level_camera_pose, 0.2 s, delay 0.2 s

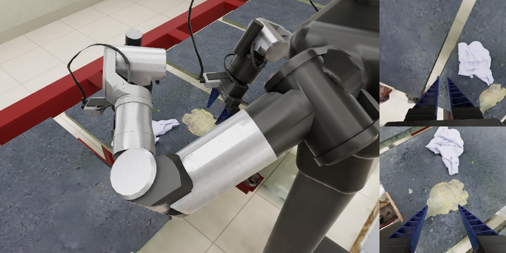R 74 693 712, -51 85 -14, -29 -2 96, 78. L -163 642 534, -22 97 5, 25 0 97, 23. Camera 745, 0 73 69, 100 0 0
R518673428449585486471498596078 L459660384478597505525500597023

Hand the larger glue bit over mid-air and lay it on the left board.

R509675416442581491483499599051 L459660384478597505526500597022
